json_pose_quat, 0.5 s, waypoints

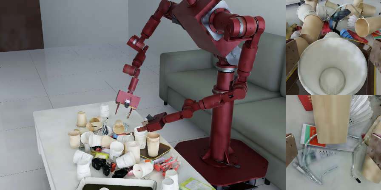R 405 -220 104, 44 19 -88, 89 -24 39, 74. L 372 52 135, 69 -59 -42, -64 -77 2, 73. Camera 964 1673 955, -33 -88 -34, -94 35 0
{"right": {"position": [0.405, -0.220, 0.104], "rotation": [0.067, 0.751, 0.613, 0.236], "gripper": 0.074}, "left": {"position": [0.372, 0.052, 0.135], "rotation": [0.190, 0.795, -0.281, 0.502], "gripper": 0.073}}

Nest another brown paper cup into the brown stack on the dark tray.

{"right": {"position": [0.403, -0.217, 0.104], "rotation": [0.063, 0.752, 0.612, 0.237]}, "left": {"position": [0.358, 0.061, 0.163], "gripper": 0.074}}
